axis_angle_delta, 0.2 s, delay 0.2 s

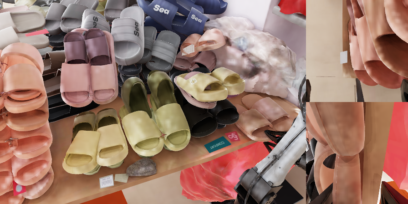R 200 -558 11, 97 13 -23, -23 -3 -97, 47. L 277 357 302, 45 -1 -89, 2 -100 3, 98. Camera -255 59 729, 71 -27 -65, -35 -94 0

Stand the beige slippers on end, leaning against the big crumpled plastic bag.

right position: 0.2 0.6 0.6; rotation: 0.33 -0.76 0.55 1.0; gripper: 0.0
left position: 0.0 0.0 0.0; rotation: -0.31 -0.82 0.48 0.1
